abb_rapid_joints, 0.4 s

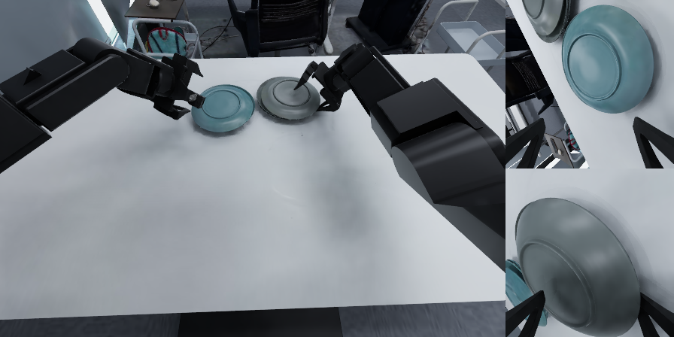R joints -52 9 28 -38 -68 -28 65, 741 -137 42, 23 49 -84, -38 -75 -54, 90. L joints 55 -39 -61 83 -25 -50 -2, 674 182 121, 54 -39 -74, -61 42 -67, 89. Torso joints 74. Base. Camera 219 27 518, 50 0 -86, 0 -100 0
T_ROB_R: MoveAbsJ [-52.3,8.7,28.4,-38.2,-67.9,-27.8,65.3], vmax, fine, tool0;
T_ROB_R: g_MoveTo 90.2;
T_ROB_L: MoveAbsJ [55.0,-39.0,-60.8,82.9,-24.8,-49.6,-2.3], vmax, fine, tool0;
T_ROB_L: g_MoveTo 89.5;
Set_torso [74.1];
Set_base [0.0,0.0,0.0];

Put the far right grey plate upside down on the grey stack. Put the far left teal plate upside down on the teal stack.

T_ROB_R: MoveAbsJ [-50.7,11.9,28.4,-46.7,-67.9,-32.1,70.0], vmax, fine, tool0;
T_ROB_R: g_MoveTo 89.8;
T_ROB_L: g_MoveTo 90.0;
Set_base [0.0,0.1,0.1];
